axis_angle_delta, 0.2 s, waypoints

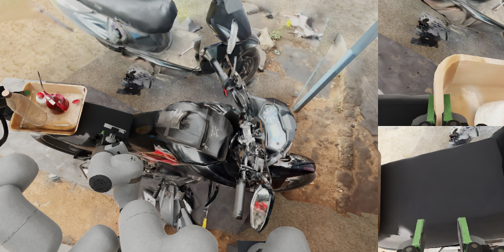R 478 367 933, 72 27 -64, -11 -86 -49, 38. L 693 806 917, 66 -28 -69, -4 -94 35, 10. Camera 111 -21 1910, 40 3 -92, 3 -100 -2

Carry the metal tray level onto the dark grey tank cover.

right gripper: 3.8
left position: 0.7 0.2 -0.3; rotation: 0.76 -0.33 0.56 1.1; gripper: 0.0
